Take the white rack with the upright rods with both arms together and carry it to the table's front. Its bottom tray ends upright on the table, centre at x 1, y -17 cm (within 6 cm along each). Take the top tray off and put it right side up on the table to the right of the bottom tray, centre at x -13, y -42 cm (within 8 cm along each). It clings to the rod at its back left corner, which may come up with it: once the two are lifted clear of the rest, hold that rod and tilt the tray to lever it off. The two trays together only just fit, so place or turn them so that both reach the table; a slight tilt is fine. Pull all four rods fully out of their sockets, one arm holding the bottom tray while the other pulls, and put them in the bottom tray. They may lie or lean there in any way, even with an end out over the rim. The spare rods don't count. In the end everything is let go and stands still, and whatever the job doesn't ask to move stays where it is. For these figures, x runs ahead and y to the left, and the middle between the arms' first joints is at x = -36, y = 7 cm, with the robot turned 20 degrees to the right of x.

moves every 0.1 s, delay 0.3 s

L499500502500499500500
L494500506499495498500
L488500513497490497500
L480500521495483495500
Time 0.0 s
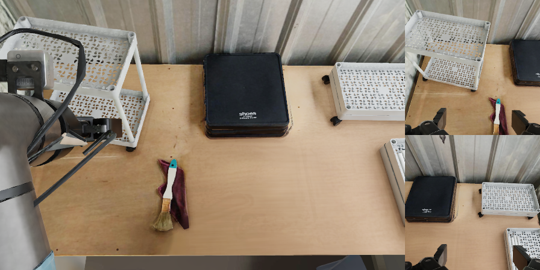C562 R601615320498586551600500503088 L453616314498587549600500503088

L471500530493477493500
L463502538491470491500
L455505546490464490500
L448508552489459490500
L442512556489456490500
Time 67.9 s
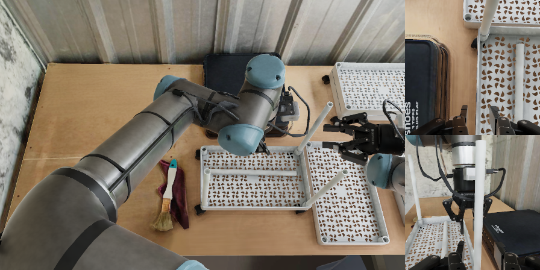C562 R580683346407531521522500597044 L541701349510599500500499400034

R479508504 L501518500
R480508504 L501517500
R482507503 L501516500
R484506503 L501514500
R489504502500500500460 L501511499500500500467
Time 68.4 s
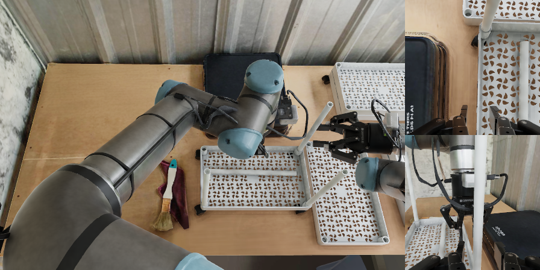C562 R574684348407531521522500597044 L541705349510599500500500400034

R493501501500500500460 L501508499500500500467
R496499500500500500460 L501506499500500500467
R498498500 L501504499
R499495499500501500466 L501503500500500500479
R500493499500501500480 L500502500500500500493
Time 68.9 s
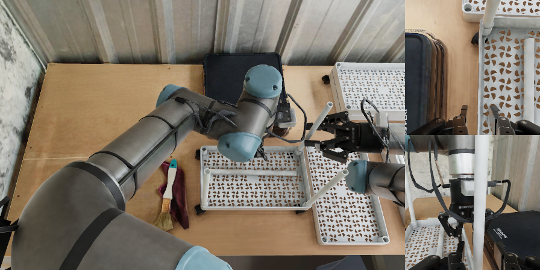C562 R570686349407531521522500598039 L541709349510599500500500400028

R500491499500501500487 L500502499
R500489499500500500488 L500502499
R500488499500500500488 L500502499
R500489500 L500502499
R500490500 L500502499
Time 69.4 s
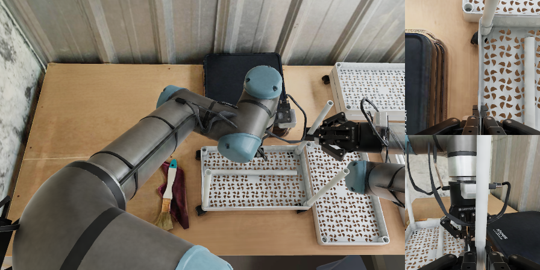C562 R570685349407531522523500597013 L541709349511599500500500400005

R500491500 L500502499
R500492500 L500502499
R500492500 L500502499
R500493500 L500502499
R500494500 L500502499
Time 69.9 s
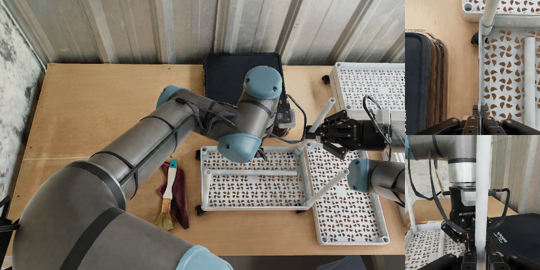C562 R570682348407531521523501597013 L541709349510599500500500400005

R500494500
R501494500
R501494500
R501494500
R501494500
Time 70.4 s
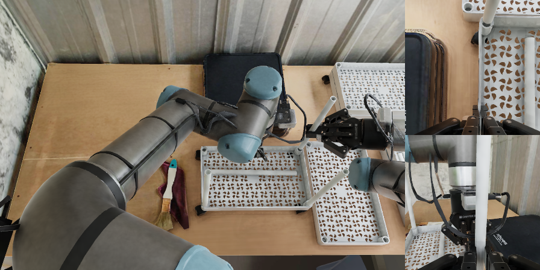C562 R570680348407531521523501597013 L541709349510599500500500400005

R500494500
R500494500
R500494500
R501495500
R501496500
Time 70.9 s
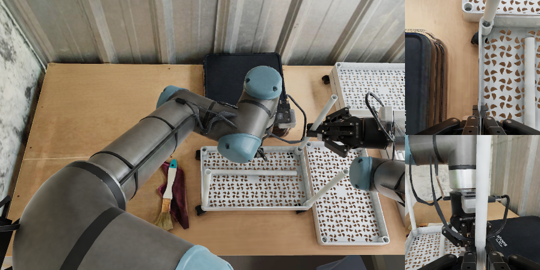C562 R570679348407531521523501597013 L541709349510599500500500400005

R501497501
R501498501
hold
hold
hold
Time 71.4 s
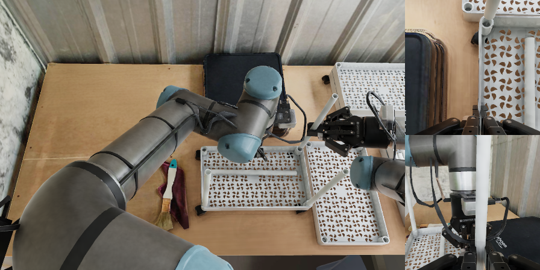C562 R570678348407531521523501597013 L541709349510599500500500400005

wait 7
R502502502493500496490 L500501499500500500527
R504504505485500492490 L500501499500500500527
R506505507478500488490 L500501499500500500527
R506506508474500485490 L500501499500500500527
R507507508472500483490 L500494500500500500517
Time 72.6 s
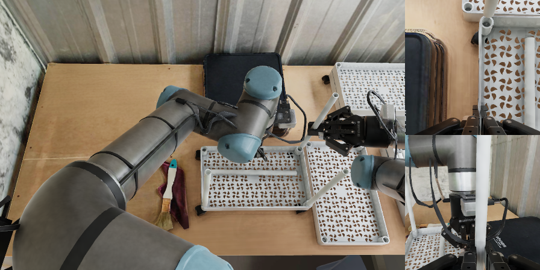C562 R570678349408532521523502597013 L541709349510599500500500400005

R507507508471500482490 L500488500
R506508508471500481490 L500482500
R506508507471500481490 L500476500500500499500
R504509506472500479490 L498474499499501497500
R503509506473499478490 L496474497498501496500
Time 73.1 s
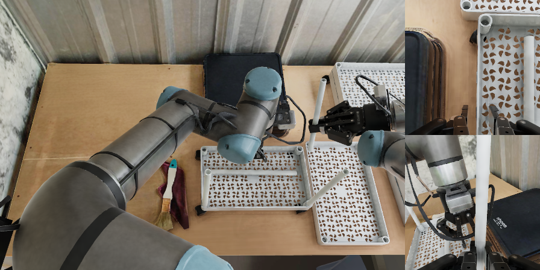C562 R572680352414550511525523594013 L541710349510599499500499400032

R501510504475498476490 L493476495496502493500
R499511503476497475490 L491478492495502492500
R496514501479495473490 L489481489494503490500
R493516499482494471490 L487484486493503488500
R493513499487495477490 L490488489494502490500
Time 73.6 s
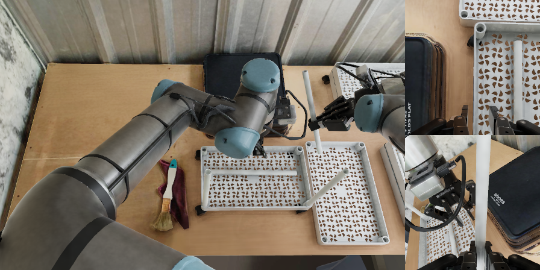C562 R574683354427568493532543584013 L540703348513599497499497400032

R490513497492493478490 L489490488494502489500
R488513495495492479490 L488491488493503489500
R487512494497492480490 L488492488493503489500
R486513493500491481490 L486491487493503488500
R485512492502490482490 L485491486494502488500
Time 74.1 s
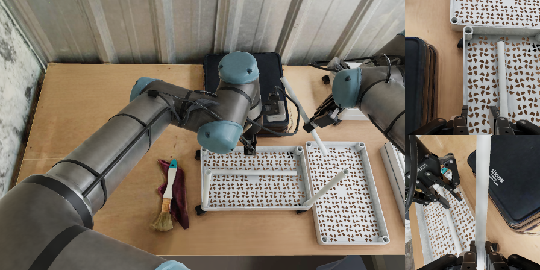C562 R572687354448582477540547578013 L537699344523597490496491401032

R483511492504489482490 L484491485494502487500
R486510492504491486490 L487492488495501490500
R485510492505490487490 L486492488496501490500
R485510491506490487490 L485492489497500490500
R484510490507489487490 L484492488498500490500
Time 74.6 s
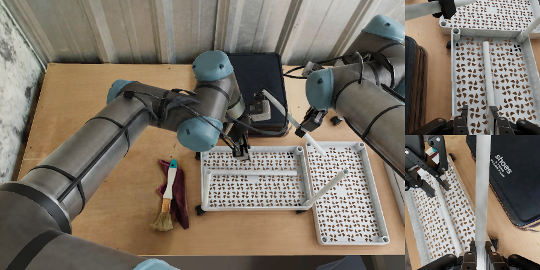C562 R568690352468591473541539582013 L533697340534592482491484402032

R486509491506490488490 L486493490498500491500
R485509491507490488490 L485493490499499491500
R484510491507489488490 L484493490500499492500
R483510490507489487490 L482493490500498491500
R485509492506490488490 L484494491500498493500
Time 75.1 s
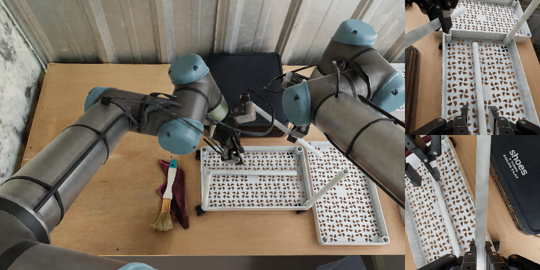C562 R563693349483596476536529589013 L528696336543588479489482402032

R485509491507490488490 L483494492501498493500
R484510491507489488490 L482494492502497493500
R483510490508488487490 L481493492502497492500
R485509491507490489490 L484494493502497493500
R485509491507490488490 L483494493503497493500
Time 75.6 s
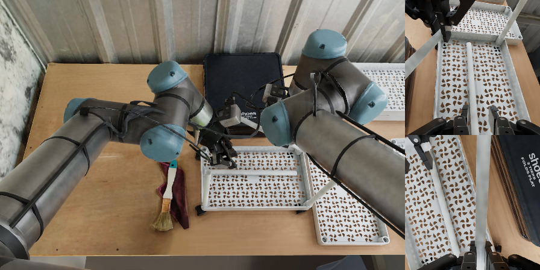C562 R559696347498598482529518594013 L523694333551584479489482402032

R484509491507490488490 L482494493503496494500
R483510491508489487490 L481494492504496494500
R485509492507490488490 L483494494503496495500
R486511492507490489490 L483494494504496494500
R486513492506490489490 L482494494504496494500
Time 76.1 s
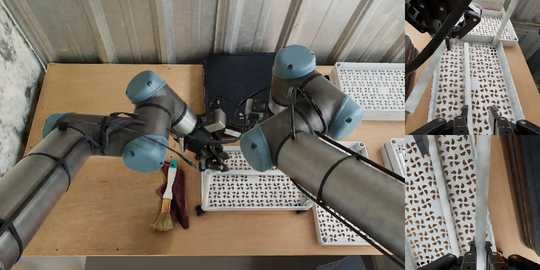C562 R554698344512599490520508598013 L518693330557580482491484402032

R486515492506491489490 L481494493504495494500
R489514493505492491490 L484495494504496495500
R491517494504494493490 L484495494504496495500
R494520496503496495490 L484495494504496495500
R495522497502497496490 L483495493504496494500
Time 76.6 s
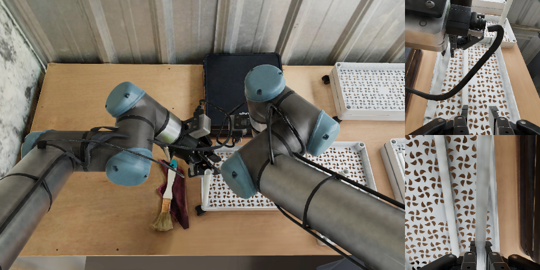C562 R550701342525597499510499599013 L513692328562577487495488401032

R496522497501498497490 L484495493504496495500
R498518498501498498490 L483494492504496494500
R499513498 L483493492504496494500
R499508498500499499514 L482492490504496492500
R500505499500500499514 L482492488504497491500
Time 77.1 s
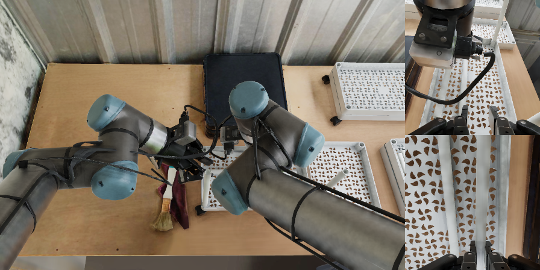C562 R548707341530595503506495600013 L508691326567574493498492400032

R500503499500500499514 L483492487504497491500
R500497498499500500514 L485492488504498491513
R500491497499500500511 L487493489503498492513
R499485496 L489493489503499493513
R498481497 L491494491502499494513
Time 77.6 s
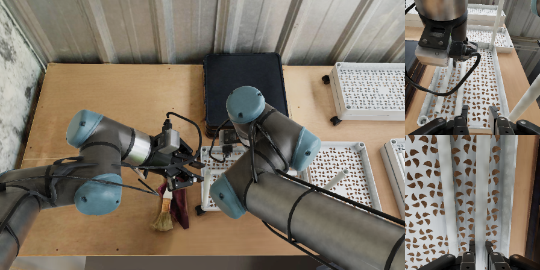C562 R547709341531595504505494600021 L503689322573569498501496400032

R498481493500499502500 L493494491502500494500
R497482489499499504500 L494494491502500494500
R497486487499499504500 L495494492502500495500
R496491483499499505507 L496494492501501495500
R496495480498499506507 L496494493501501495500
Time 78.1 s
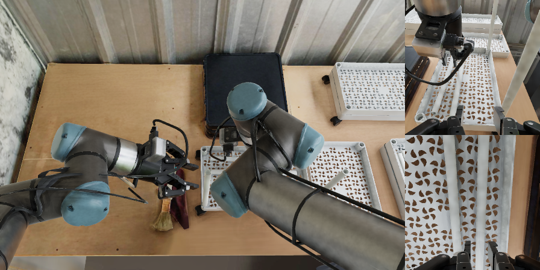C562 R547704340530595503505495600027 L500687319578563500502498400045

R495497477498498507507 L497494493501501495500
R494499476498498507507 L497495493501501495500
R494500475498498508500 L497495492501501495500
R494500475498498508500 L497495492501501495500
R494500475498499508500 L498495492501501495500
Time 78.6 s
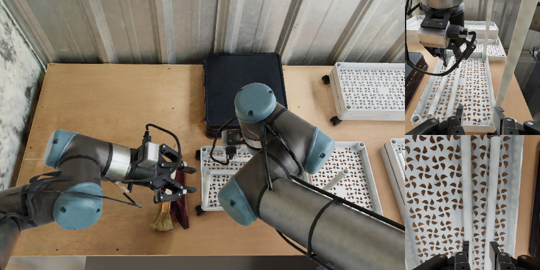C562 R546701335525597502504497600032 L499686316581559500501499400045

R494500475499499508500 L498494492501502494500
R495501479499499506500 L498495494500501495500
R494501479499499506500 L498495494500501496500
R494501479499499506500 L499495495500501496500
R493501478499499507500 L499495495501501496500
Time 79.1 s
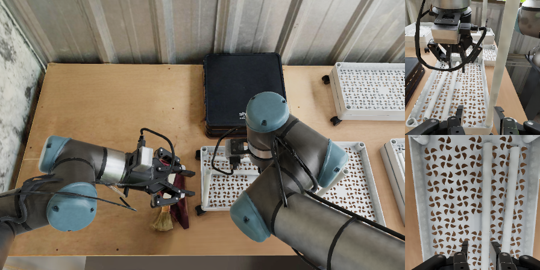C562 R545701328517599501503499600033 L498685314584554499499499400045

R492501477499499507500 L499495495501502496500
R492501477499499507500 L499495495501502496500
R493501478499499506500 L499496495501502497500
R493501479499499506500 L499496496500501497500
R495501484500499504500 L499497498
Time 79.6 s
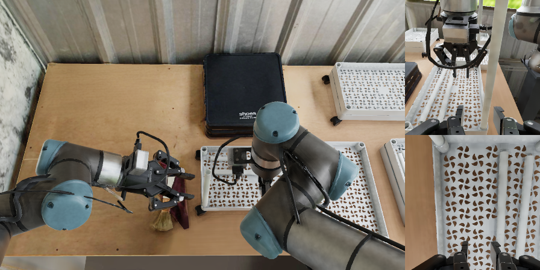C562 R543701321510599500502499600033 L498684312586550498498499400045

R495502485500499504500 L500497499500501498500
R495502487500499504500 L500497499
R495502487500500504500 L500497499
R495501487500500504500 L500497499501501498500
R496501488500500503500 L499497499
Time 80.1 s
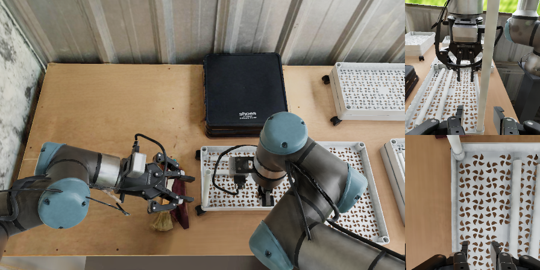C562 R541701316505600500501500600033 L498683310588548496496499400045

R496501488500500503500 L499497499
R496501489 L499497500
R496501490499499503500 L499497500500501499500
R497501491 L499497500
R497501492 L499497500
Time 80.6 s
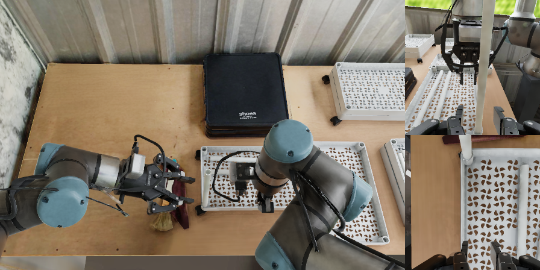C562 R540701313501600500500500600033 L498683309588546495495499400045

R497501493500500502500 L499498500
R498501493 L499498500500500499500
R498501494500500502500
R498501494
R498501495 L500498501
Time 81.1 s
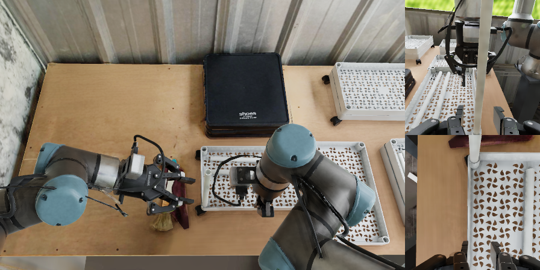C562 R539701310499600500500500600033 L498682309589546495494499400045

R498501495
R498501495500500501500 L500499500501500499500
R498501495
R498501495500500502500
R498501495 L500499500
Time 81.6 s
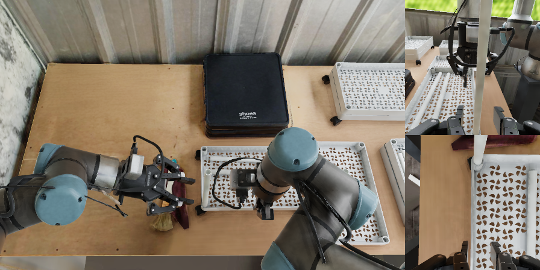C562 R538701309497600500500500600033 L498682308589545495494499400045

R498501495
R498501495 L500499499
R499501495 L500499499500501499500
R499501496
R499501497
